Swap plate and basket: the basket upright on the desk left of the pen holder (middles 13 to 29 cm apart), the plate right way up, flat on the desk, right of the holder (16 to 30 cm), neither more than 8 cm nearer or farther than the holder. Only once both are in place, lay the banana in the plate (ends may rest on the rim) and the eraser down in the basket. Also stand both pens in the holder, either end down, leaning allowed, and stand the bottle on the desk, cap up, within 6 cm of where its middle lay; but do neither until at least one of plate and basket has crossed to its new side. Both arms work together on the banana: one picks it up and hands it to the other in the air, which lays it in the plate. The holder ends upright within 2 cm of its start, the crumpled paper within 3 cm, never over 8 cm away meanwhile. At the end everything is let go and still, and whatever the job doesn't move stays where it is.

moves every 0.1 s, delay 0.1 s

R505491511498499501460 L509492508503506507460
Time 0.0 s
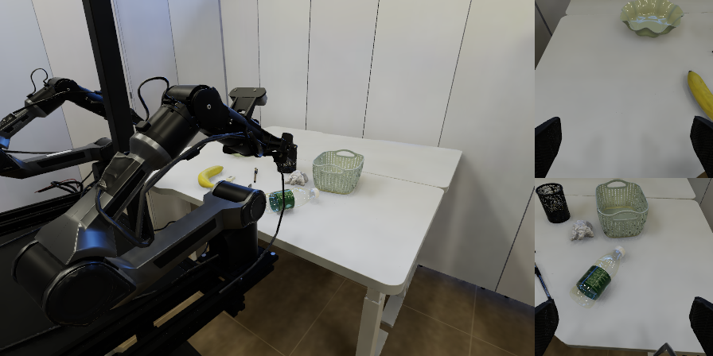C521 R500538392551549571581501441100 L382540494549553570580505440100

R510482522497497502460 L519484516506512513460
R519472541495495503460 L535475530511520522460
R526466554495494502470 L547469540514526526470
R531472565495494502483 L556475547516529527483
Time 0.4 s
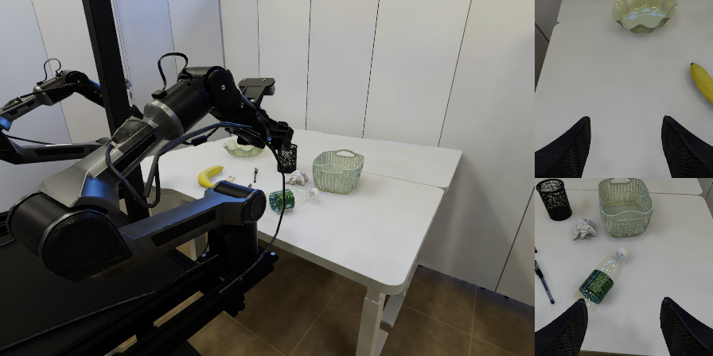C521 R505533401546557569583501444042 L390535502548559565565526429042

R533480570496494502494 L560482550516530526495
R534492572496495503500 L561493551516529525500
R535500572496496502500 L561500552516529524500
R534510571496496502500 L560511551514527522500
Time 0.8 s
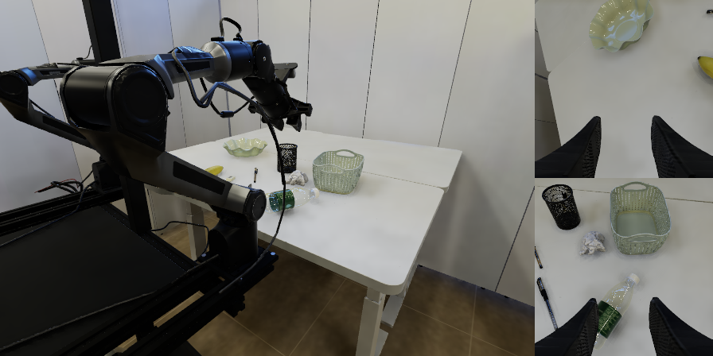C521 R515530423539564567586501449036 L409532519549565558526553419037

R532517570496496502500 L560517549513527520500
R529525567496496502500 L558526546513526519500
R527531566496496502500 L556532543513525518500
R524536560497497501500 L553541540512524517500
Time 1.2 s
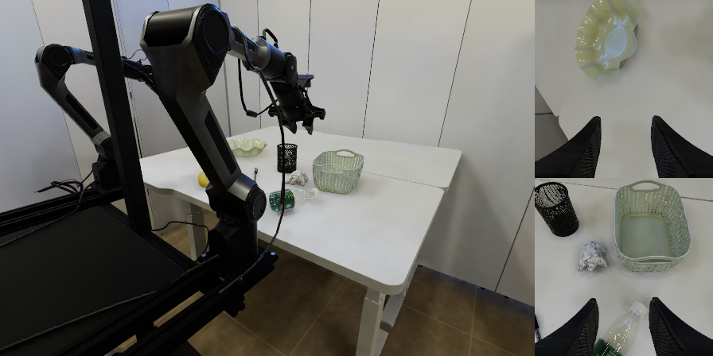C521 R525541445533571562588501452036 L427542535549571551487564424037

R522538555498497501500 L550544538512524516500
R517532543499498500500 L545547533512523515500
R513526533499498500500 L541548529511522514500
R508513520 L532539522508517510500
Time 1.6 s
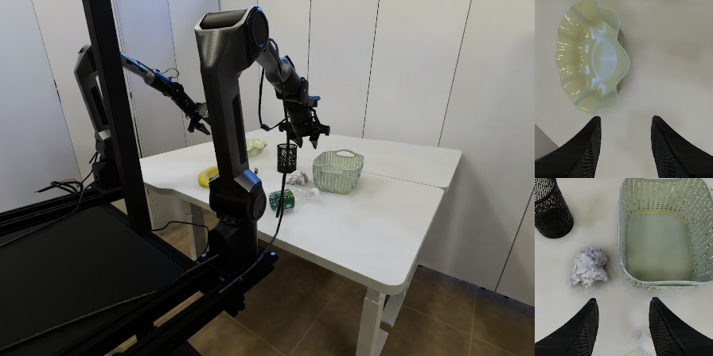C521 R530552458530574560589502454036 L440557545548574547459566437037

R505504512 L525531516507513507500
R502499507 L516515509504507503500
R502497505 L510505504502504500500
R502498505 L507498502
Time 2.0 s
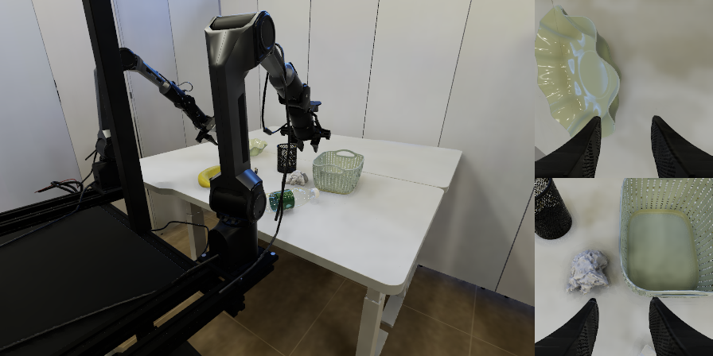C521 R531555460529575560589502455036 L446568549547576545446565447037

R502498505 L506497502
R502498505 L505498502
R502498505 L504498502
R502498504 L504498502
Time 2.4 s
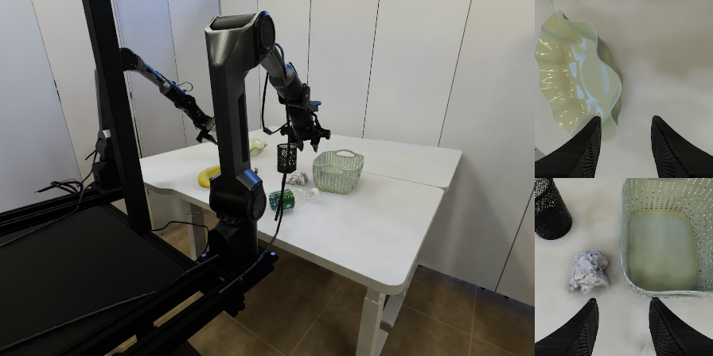C521 R531555461529575560589502455036 L447567549548576544444565449037

R502498504 L504498502
R502498504 L504498502
R502498504 L504498502
R502498504 L504498502
R502499504 L503499501
R501499503 L502499501
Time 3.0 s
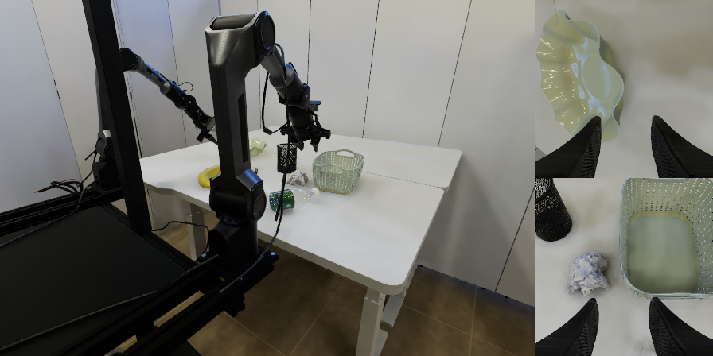C521 R532555461529574560589501455036 L448567549548575544445566449037

hold
hold
hold
hold
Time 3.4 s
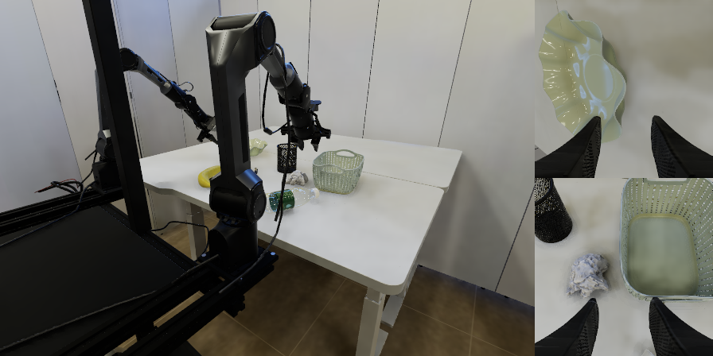C521 R532555462529574561589501455036 L448567550549575544445566448037

R506509512 L500503512500497501500
R511517522 L499505524499495501500
R517529534 L503515530499495502500
R519536539501501499500 L506524530499496502500
R517534535 L508527522498497502500
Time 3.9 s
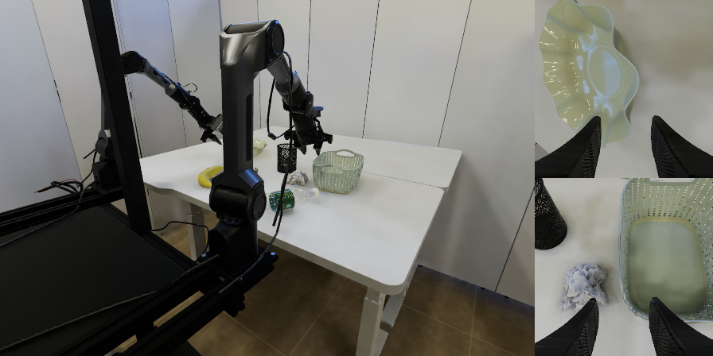C521 R537563471529574560589501455036 L450571558546576546447565445037

R513529528 L509524517
R510521520 L508519515
R509517517 L508517515
R508514514 L507515513
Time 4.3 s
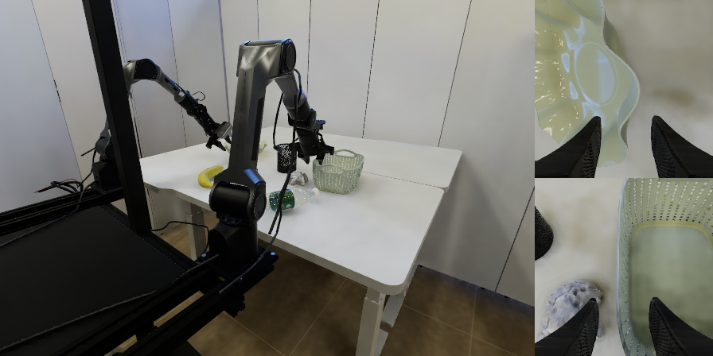C521 R540572478530574560589501454036 L453578562545577545447564444037

R507513513 L506513512
R504508508500501499464 L503508508501499499464
R502503504500500499464 L500503505501499499464
R500500501500501500479 L498500504501499499479
